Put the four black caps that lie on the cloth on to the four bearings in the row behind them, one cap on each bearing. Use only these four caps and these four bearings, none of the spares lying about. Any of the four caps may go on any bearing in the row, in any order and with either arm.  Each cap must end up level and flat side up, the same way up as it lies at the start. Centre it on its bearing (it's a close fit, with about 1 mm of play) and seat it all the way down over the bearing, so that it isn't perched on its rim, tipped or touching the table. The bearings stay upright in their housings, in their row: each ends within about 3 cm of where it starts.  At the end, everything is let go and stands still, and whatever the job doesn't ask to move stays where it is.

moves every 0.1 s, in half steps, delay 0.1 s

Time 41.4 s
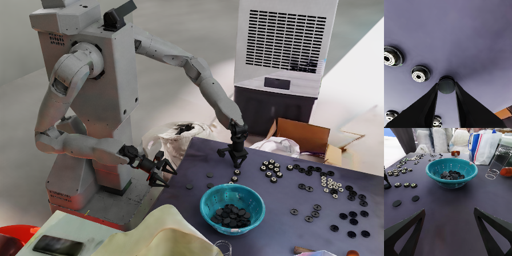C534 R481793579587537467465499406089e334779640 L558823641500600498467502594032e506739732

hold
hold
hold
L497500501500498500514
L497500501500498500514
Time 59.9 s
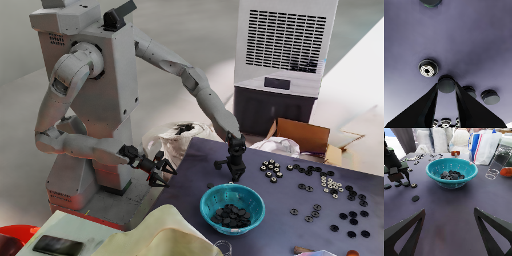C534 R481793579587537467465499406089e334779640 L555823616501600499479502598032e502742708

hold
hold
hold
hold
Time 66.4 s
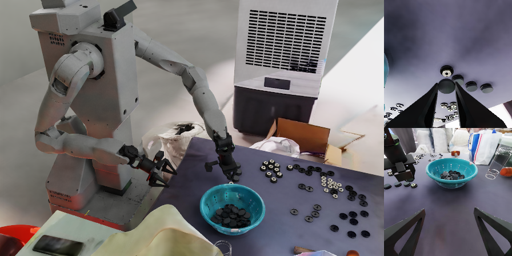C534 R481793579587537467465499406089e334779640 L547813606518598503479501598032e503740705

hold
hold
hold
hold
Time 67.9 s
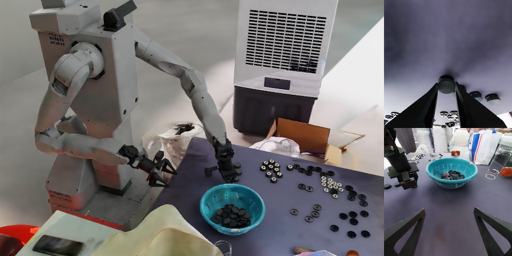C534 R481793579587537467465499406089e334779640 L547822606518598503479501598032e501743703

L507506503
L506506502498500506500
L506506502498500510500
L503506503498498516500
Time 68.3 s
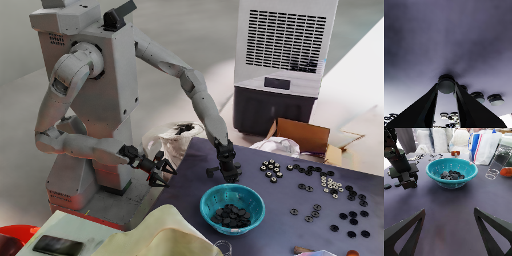C534 R481793579587537467465499406089e334779640 L548823606513599502480501598032e500743702

L506506502497498518500
L503506503496498518500
L500504504496498516500
L499504504498500512500
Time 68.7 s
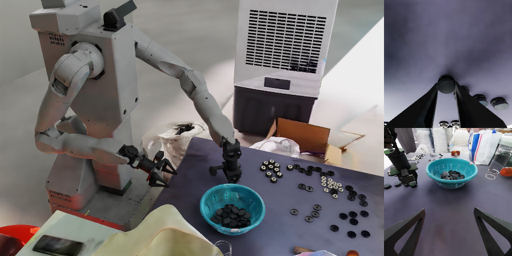C534 R481793579587537467465499406089e334779640 L549823606503600499480502598032e500743701

L499504502500500506500
hold
hold
hold
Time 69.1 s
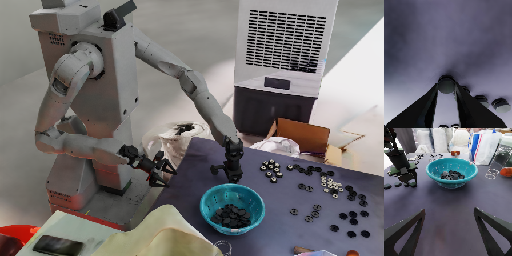C534 R481793579587537467465499406089e334779640 L550823606501600498479502598032e500743700

hold
L497502501499500502514
L497502501499500502514
L499500502502500501510
L503498503
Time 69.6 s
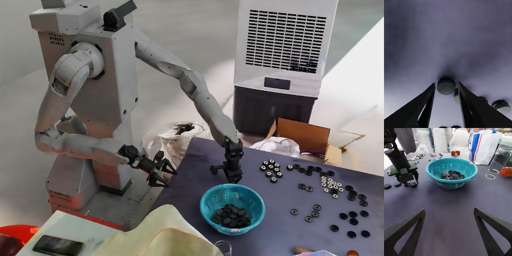C534 R481793579587537467465499406089e334779640 L549824607500600499479501598045e500743700

L504484501
L506472502
L510440512
L514414520
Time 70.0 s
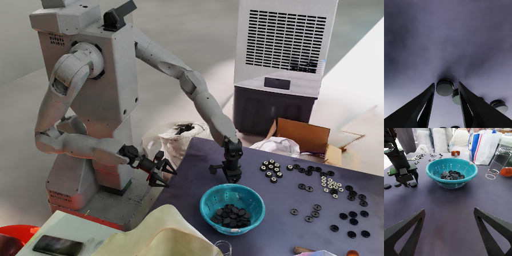C534 R481793579587537467465499406089e334779640 L546821607498600500481499598045e501742702

L530414535
L536428541
L525460537
L517478528
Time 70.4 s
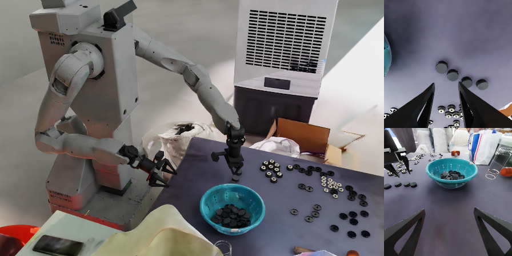C534 R481793579587537467465499406089e334779640 L552805612500600498480501598045e505738709

L506492513
L502496505
L499496497
hold
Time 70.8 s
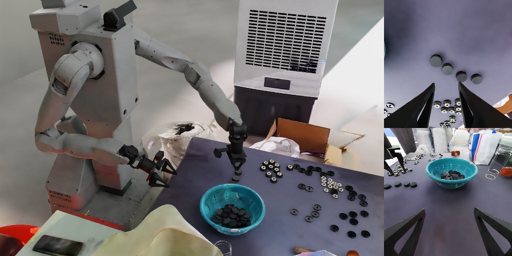C534 R481793579587537467465499406089e334779640 L553805615500600499480501598045e506737712

hold
hold
hold
hold
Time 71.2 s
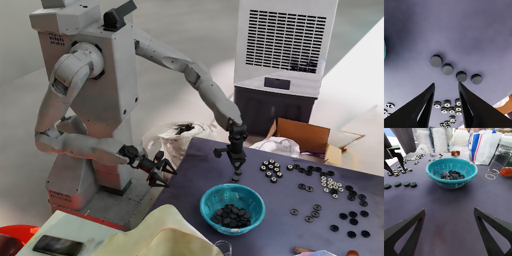C534 R481793579587537467465499406089e334779640 L553805615500600499480501598045e506737712

hold
hold
hold
hold
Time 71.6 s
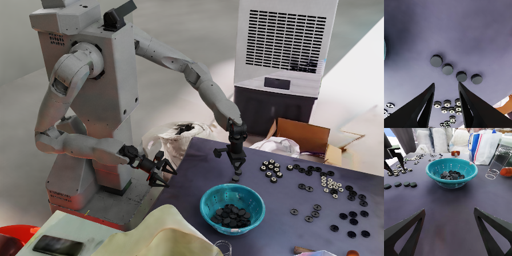C534 R481793579587537467465499406089e334779640 L553805615500600499480501598045e506737712

hold
hold
hold
hold
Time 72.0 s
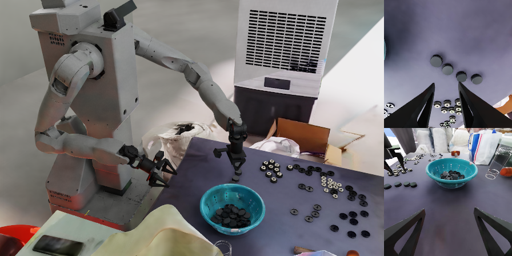C534 R481793579587537467465499406089e334779640 L553805615500600499480501598045e506737712

done
